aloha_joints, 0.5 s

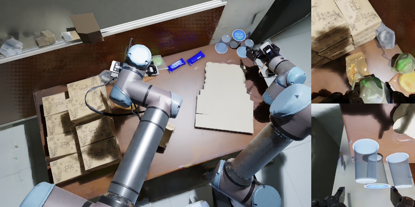R joints 41 -56 114 -196 -49 -30, 667 -600 123, 87 0 -50, -1 100 0, 79. L joints 51 -70 84 -104 -78 82, 607 58 212, 13 16 -98, 86 -51 3, 45. Camera 215 66 1146, 28 -9 -95, -30 -96 0
[0.887, -1.217, 1.461, -1.818, -1.355, 1.431, 0.51, 0.721, -0.974, 1.995, -3.428, -0.863, -0.520, 0.91]

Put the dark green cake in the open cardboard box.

[0.869, -1.479, 1.788, -2.003, -1.442, 2.107, 0.51, 0.721, -0.974, 1.995, -3.428, -0.863, -0.520, 0.91]
